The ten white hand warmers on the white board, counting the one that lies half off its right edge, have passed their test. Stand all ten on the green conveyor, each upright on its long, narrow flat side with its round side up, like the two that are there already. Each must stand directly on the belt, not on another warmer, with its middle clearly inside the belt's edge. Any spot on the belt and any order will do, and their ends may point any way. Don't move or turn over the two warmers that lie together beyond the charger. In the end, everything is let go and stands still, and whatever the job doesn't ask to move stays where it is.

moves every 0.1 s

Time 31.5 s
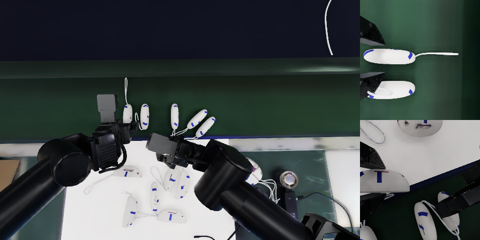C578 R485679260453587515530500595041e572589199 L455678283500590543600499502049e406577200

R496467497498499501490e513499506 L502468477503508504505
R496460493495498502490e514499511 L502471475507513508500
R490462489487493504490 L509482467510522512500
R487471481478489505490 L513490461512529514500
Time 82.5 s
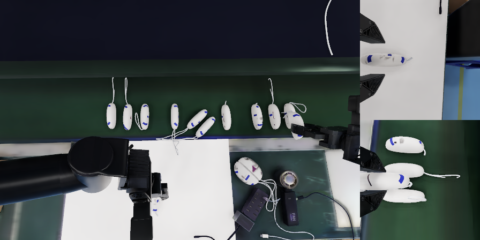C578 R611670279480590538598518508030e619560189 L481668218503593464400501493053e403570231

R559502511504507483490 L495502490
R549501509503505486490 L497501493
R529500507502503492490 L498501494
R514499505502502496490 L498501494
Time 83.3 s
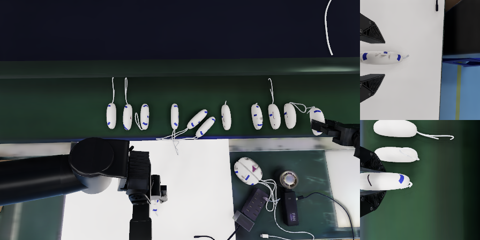C578 R628671283499591542600501502030e618560190 L481668216502593463400500494053e403571231

hold
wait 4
R500505504 L501503499500500500495
R500510509 L502505499500500500495
R497519517 L502515499
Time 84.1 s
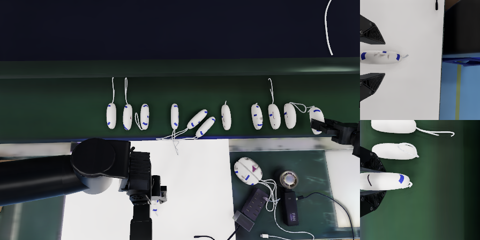C578 R629674284500591542600500502030e617562192 L481670215502593462400499494049e404571231

R496526524 L503523499
R495525521 L501526499
R496519518 L501525499
R497512509500500501517 L500518499
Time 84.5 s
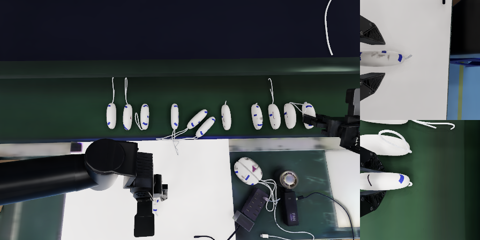C578 R629682291499591542600500502031e614568200 L481679215502593462400499494049e408574231

R497507505500500501517 L501511499
R498503502500500500514 L501505499500500500472
R497501500500500500506 L501502500500500500472
R497495498 L501501500500500500478
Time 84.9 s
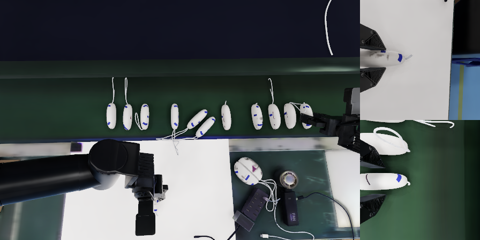C578 R628683292499591543600500501045e613568201 L481681215502593462400499494030e409575231

R498491496 L501501500500500500491
R501478491 L501491500500500500491
R501467486 L501482500500500500491
R501470486 L498470504500497499490
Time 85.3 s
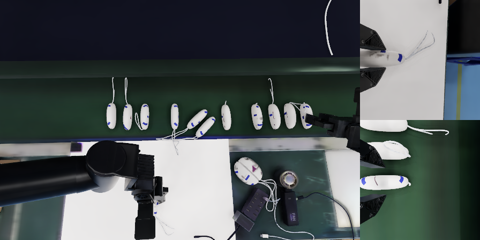C578 R628674289499590543600500501046e617564195 L481676213501592461400499494030e407573231

R500478487 L495462510501494499490
R499490492 L483471525502485500490
R500497497 L474482534502477500490
L461494542502468501490
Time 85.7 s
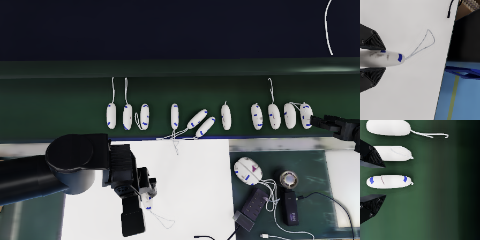C578 R628670286499590543600500501046e619561192 L474666221511592463404500470030e395564227

L457499544501464501490
L452502545501461502490
L453502546501459502490e475471476
L452502545501458502490e479473477
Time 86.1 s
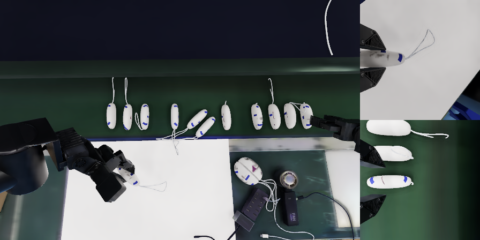C578 R628670286499591543600500501046e619561192 L459667238529592474435499424030e384552219

L452503543501458501490
L451503542501458502490
L451502544501457502490
L453501544501459502490
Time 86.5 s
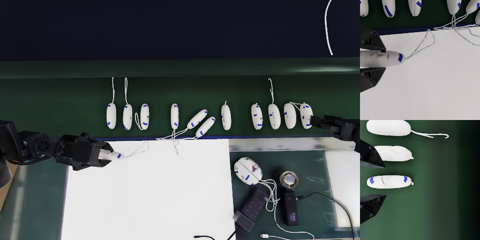C578 R628670286499591542600500501046e619561192 L442668254538592495492498400030e379544214

L451501544501460502490
L453500545502461502490
L452501546501462502490
L457500542501468501490
